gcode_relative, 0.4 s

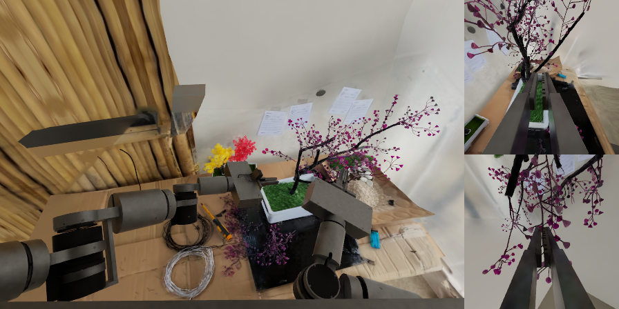R 441 -301 437, 89 -46 0, 44 86 26, 3. L 503 -135 321, 26 -93 -27, -96 -27 1, 6. Base. Camera 77 -3 911, 68 0 -73, 0 -100 -1

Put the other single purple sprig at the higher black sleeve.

T1 G91 G1 X0.0 Y0.1 Z-2.6 A0.0 B0.0 C0.0 S0.0
